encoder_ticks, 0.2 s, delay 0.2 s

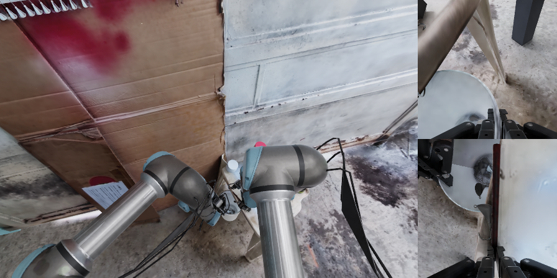R joints 98 -11 91 -153 -94 143, 473 -123 465, -30 -11 -95, 69 -71 -13, 7. L joints 60 11 75 -175 -124 -81, 464 18 366, -29 -48 -83, -79 60 -8, 10. Camera 121 -12 1663, 56 11 -82, 11 -99 -6
3158,1928,3088,308,983,3678,7,2733,2171,2899,54,632,1125,10

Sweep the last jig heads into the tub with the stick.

3186,1918,3105,318,992,3748,0,2733,2171,2899,54,632,1125,0
